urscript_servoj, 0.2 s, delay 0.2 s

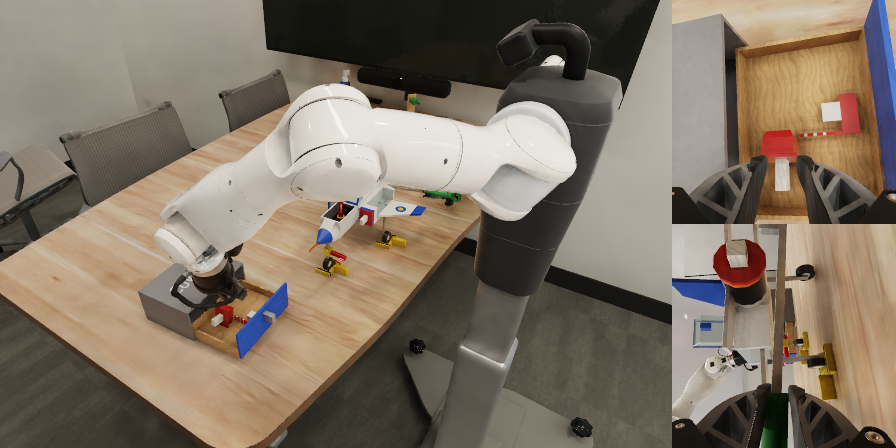R joints -68 -13 4 -72 119 29 77, 274 -300 87, 48 88 -6, -12 0 -99, 14. L joints -29 -42 76 -72 -51 -19 -40, 478 365 107, 18 -32 -93, -98 3 -20, 20. Camera -65 823 744, 42 -71 -56, -86 -51 0
servoj([-1.1786, -0.2241, 0.0669, -1.2603, 2.0806, 0.5145, 1.3520]) # right
rq_move(212) # right
servoj([-0.5013, -0.7403, 1.3252, -1.2603, -0.8976, -0.3351, -0.6989]) # left
rq_move(193) # left

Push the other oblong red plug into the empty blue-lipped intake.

rq_move(255) # right
servoj([-0.4289, -0.7933, 1.2988, -1.1479, -0.9601, -0.3188, -0.7821]) # left
rq_move(196) # left
